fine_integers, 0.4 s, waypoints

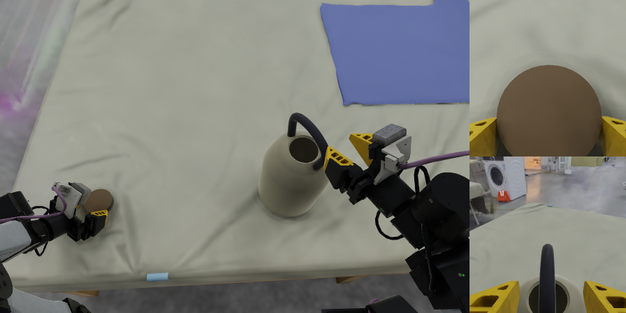R 278 -191 347, 87 48 -12, 48 -88 0, 47. L 294 360 16, 62 -47 -62, -56 -83 7, 70. Camera 5 13 822, 47 -3 -88, -2 -100 2
27779,-19132,34712,-20659,-5273,-18327,4742,29399,35979,1624,24804,-7156,11590,7005

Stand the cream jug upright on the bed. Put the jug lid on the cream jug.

25464,-20035,33665,-22526,-6115,-16194,4818,30696,36583,3320,24540,-7580,12564,6392
